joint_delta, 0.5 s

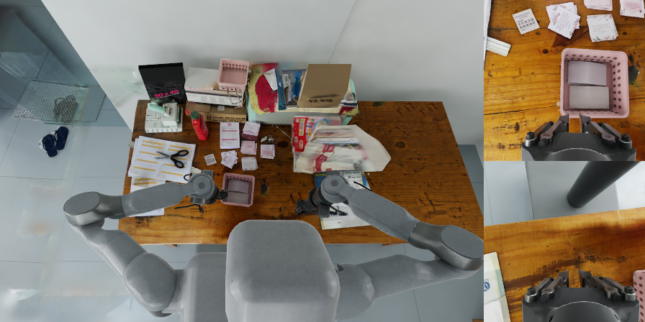R joints 53 13 -109 123 -19 35 -55, 285 -236 140, -7 21 -97, 12 97 20, 18. L joints -10 -38 64 -121 -144 21 -67, 358 90 142, 19 -19 -96, -10 -98 18, 18. Camera 35 24 1322, 38 -2 -92, 0 -100 2

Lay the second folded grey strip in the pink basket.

R500500500500500500500501 L500553503478512524519501
